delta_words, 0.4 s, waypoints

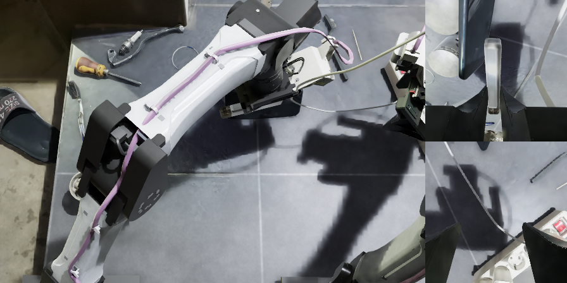R 320 712 325, -64 72 27, 39 0 92, 86. L 64 730 332, 17 98 6, 27 1 -96, 15. Camera 848, 0 94 34, 100 0 0

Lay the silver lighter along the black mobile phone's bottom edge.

R right 0 tipaway 0 open 1 L right 24 down 47 near 7 cw 8 tipright 2 close 15
